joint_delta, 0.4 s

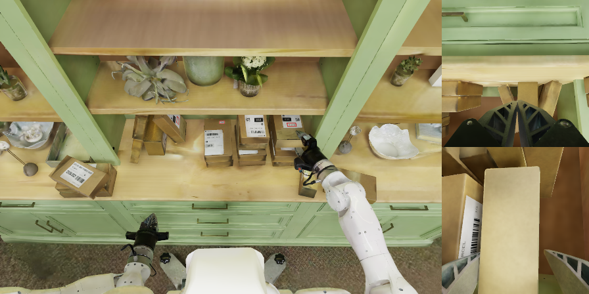R joints 95 37 -101 -94 -35 -10 13, 617 -300 180, 91 34 -23, 22 5 97, 64. L joints 62 -2 11 -135 131 30 -59, 347 266 72, 91 -2 -40, 2 100 1, 0. Camera -3 3 1085, 54 0 -84, -1 -100 -1

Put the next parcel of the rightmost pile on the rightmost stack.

R511449503456538523607503
